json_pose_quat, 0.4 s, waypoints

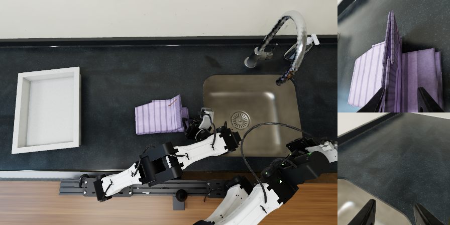R 163 -493 223, 52 -78 -35, -83 -55 -1, 33. L 269 -72 77, 66 52 -54, 3 -74 -67, 34. Camera 93 -20 915, 24 3 -97, 1 -100 -3
{"right": {"position": [0.163, -0.493, 0.223], "rotation": [0.267, 0.724, -0.391, 0.501], "gripper": 0.033}, "left": {"position": [0.269, -0.072, 0.077], "rotation": [0.341, -0.871, 0.115, -0.335], "gripper": 0.034}}

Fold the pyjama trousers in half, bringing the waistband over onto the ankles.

{"right": {"gripper": 0.034}, "left": {"position": [0.272, -0.072, 0.081], "rotation": [0.345, -0.865, 0.115, -0.345], "gripper": 0.033}}
